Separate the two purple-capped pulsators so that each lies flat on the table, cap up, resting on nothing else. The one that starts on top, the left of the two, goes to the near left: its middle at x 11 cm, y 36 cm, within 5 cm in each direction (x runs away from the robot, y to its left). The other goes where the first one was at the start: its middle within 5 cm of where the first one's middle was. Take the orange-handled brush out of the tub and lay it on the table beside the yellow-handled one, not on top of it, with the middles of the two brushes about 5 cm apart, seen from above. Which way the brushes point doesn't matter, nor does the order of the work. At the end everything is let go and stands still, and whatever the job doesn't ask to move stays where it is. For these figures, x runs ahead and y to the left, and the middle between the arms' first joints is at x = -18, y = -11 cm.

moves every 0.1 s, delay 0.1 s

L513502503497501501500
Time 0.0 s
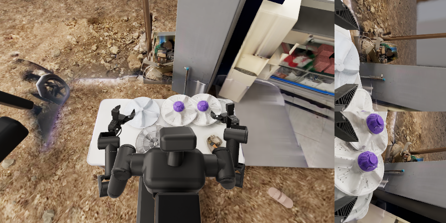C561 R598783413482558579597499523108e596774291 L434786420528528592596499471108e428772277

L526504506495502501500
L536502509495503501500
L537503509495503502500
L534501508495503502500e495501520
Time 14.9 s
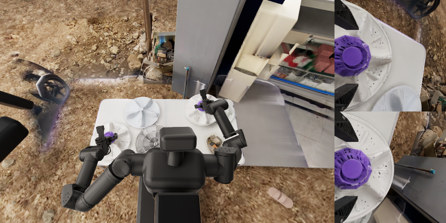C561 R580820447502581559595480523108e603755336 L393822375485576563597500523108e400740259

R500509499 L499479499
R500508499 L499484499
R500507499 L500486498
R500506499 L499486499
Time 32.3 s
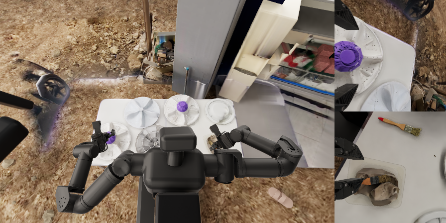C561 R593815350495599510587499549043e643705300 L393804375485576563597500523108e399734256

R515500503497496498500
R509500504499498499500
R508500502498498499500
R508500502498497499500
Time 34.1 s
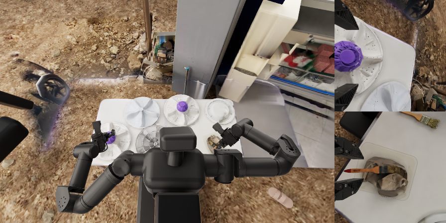C561 R603816351500600501582500557044e642709303 L393804375485576563597500523108e399734256

R501513500499500500490
R499519499499500501492
R498523496
R498523496
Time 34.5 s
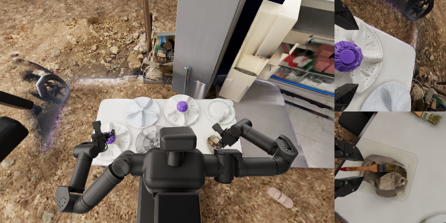C561 R603821352500600501582500558035e642712304 L393804375485576563597500523108e399734256

R498521496
R498517496
R499512496
R499510497
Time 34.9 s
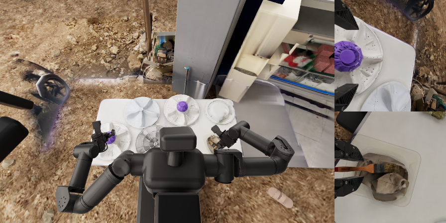C561 R603828352500600501582500558035e641716305 L393804375485576563597500523108e399734256

R499510498
R498509497
R499509496
R499509497
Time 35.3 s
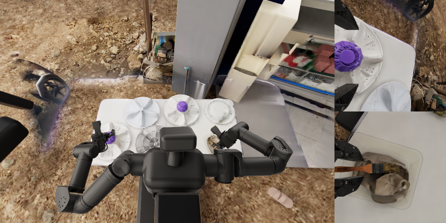C561 R603831352500600501582500557035e641718305 L393804375485576563597500523108e399734256

R499509497
R498505497
R499502497
R499501498
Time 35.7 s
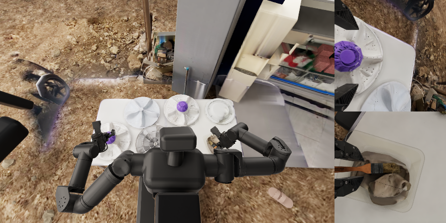C561 R603834352500600500582500557035e640719305 L393804375485576563597500523108e399734256

R499501498
R499501498
R499501498
R499501498
R499501498
R499501498
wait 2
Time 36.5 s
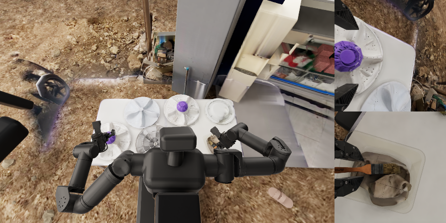C561 R603834351499600500582500557035e640719305 L393804375485576563597500523108e399734256

hold
hold
R500500500500500500465
R500500500500500500465
R500499500500500500476
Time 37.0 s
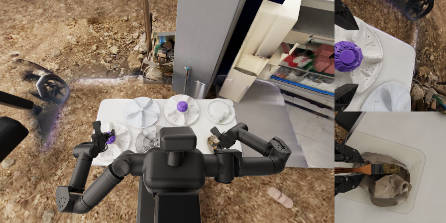C561 R603834351499600500582501557025e640719305 L393804375485576563597500523108e399734256

R500499500500500500488
R500499500500500500488
R501499500500500500488
R501499501
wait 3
R500488501504500502490
R500476501507500504490
R500463500510501505490
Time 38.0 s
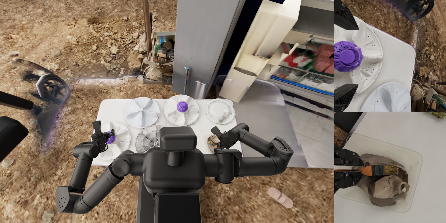C561 R602831351496600503582501557013e641714303 L393804375485576563597500523108e399734256

R496455500513502506490
R483469497509505504490
R472488495503509501490
R463495500503510502490
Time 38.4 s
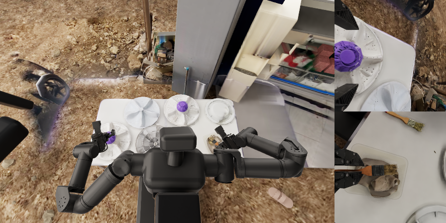C561 R598817352491598518586499551013e643697297 L393804375485576563597500523108e399734256

R462497504503509502490
R462500502502510502490
R460501503502510502490
R474501499500506502490
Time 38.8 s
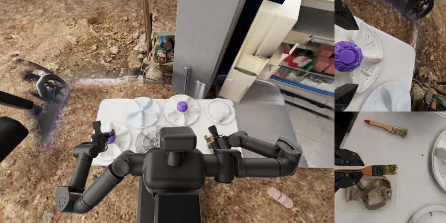C561 R584816353493597523593498537013e643706300 L393804375485576563597500523108e399734256

R473502499500506502490
R470502502501509500490
R459502500501510502490
R474501499501506502490
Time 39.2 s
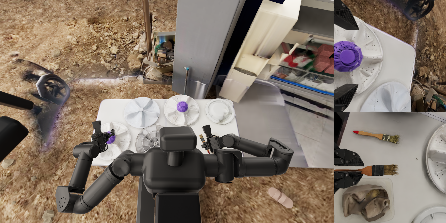C561 R573817354496597526597498526013e641718303 L393804375485576563597500523108e399734256

R475508498500505502490
R473515501501508500490
R466518499500509502490
R477526497499506502490
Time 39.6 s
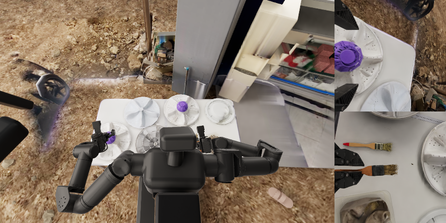C561 R562820354497596528599498515012e636731306 L393804375485576563597500523108e399734256

R488532498e486529494
R495532497499502500490e488523492
R496523498
R499518499
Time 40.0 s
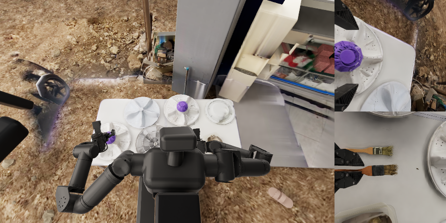C561 R557831354497596528599500511012e631743305 L393804375485576563597500523108e399734256

R500517499
R500515498
R500512498
R500510499
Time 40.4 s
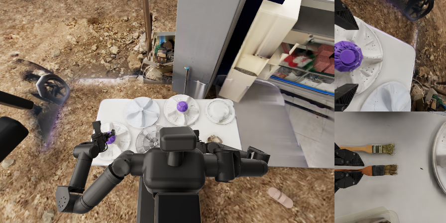C561 R557837354497596528599500511012e629746304 L393804375485576563597500523108e399734256

R500509499
R500508499
R500508499
R500508499
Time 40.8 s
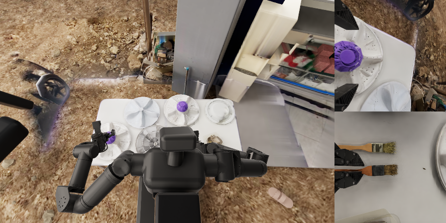C561 R557841354497596528599500511012e628747304 L393804375485576563597500523108e399734256

R500505499
R500502499
hold
hold
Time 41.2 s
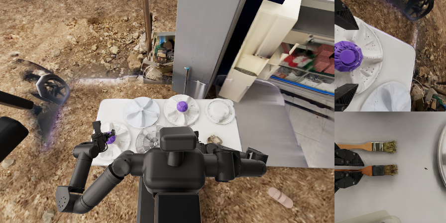C561 R557842354497596527599500511012e628747304 L393804375485576563597500523108e399734256

hold
R500501499500500500528
R500500500501500500528
R500500500500500500524
R499500499500500500510
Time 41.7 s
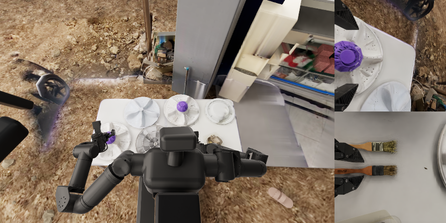C561 R557842354497596528599500510030e628748304 L393804375485576563597500523108e399734256

hold
hold
R500490500
R501481500
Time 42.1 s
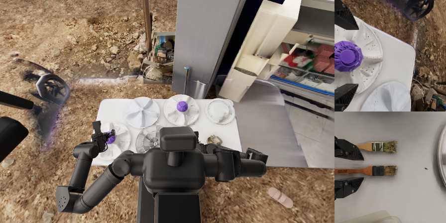C561 R557842354497596528599500510039e628748304 L393804375485576563597500523108e399734256

R503471502
R505464503
R508459503
R511456503
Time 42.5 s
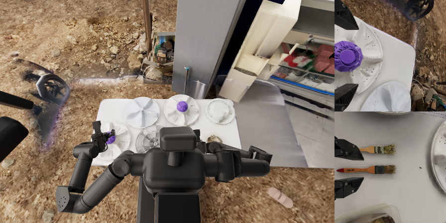C561 R557833353497596527600500510039e631743304 L393804375485576563597500523108e399734256

R514459503
R514463503
R509479503
R504492504
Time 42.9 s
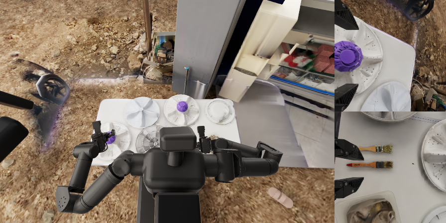C561 R562816353497596527599500510039e637731304 L393804375485576563597500523108e399734256

R501498502
R501499501
R500499501
hold
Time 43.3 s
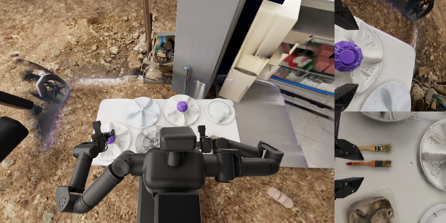C561 R563815353497596528599500510039e638729304 L393804375485576563597500523108e399734256

hold
hold
hold
hold
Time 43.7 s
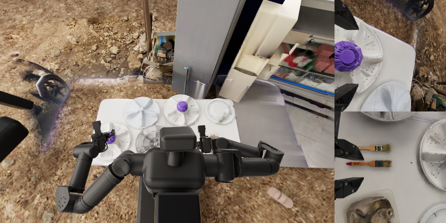C561 R563815353497596528599500510039e638729304 L393804375485576563597500523108e399734256

hold
hold
hold
hold
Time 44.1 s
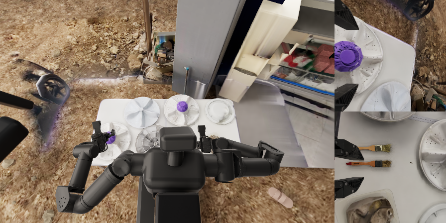C561 R563815353497596528599500510039e638729304 L393804375485576563597500523108e399734256

done
